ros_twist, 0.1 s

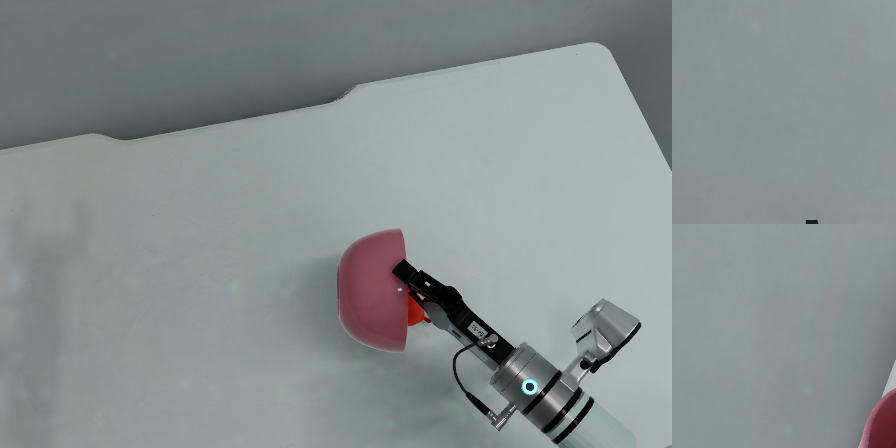R 348 -119 153, 85 53 -1, 6 -10 -99, 6. L 508 302 259, 96 -15 22, -19 -97 17, 62. Camera 116 13 811, 42 -10 -90, -24 -97 0

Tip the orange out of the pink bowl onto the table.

right_twist: {linear: {x: 0.017, y: -0.036, z: 0.004}, angular: {x: 0.62, y: 0.20, z: -0.34}}
right_gripper: {position: 0.000}
left_twist: {linear: {x: 0.000, y: 0.000, z: 0.000}, angular: {x: 0.00, y: 0.00, z: 0.00}}
left_gripper: {position: 0.062}
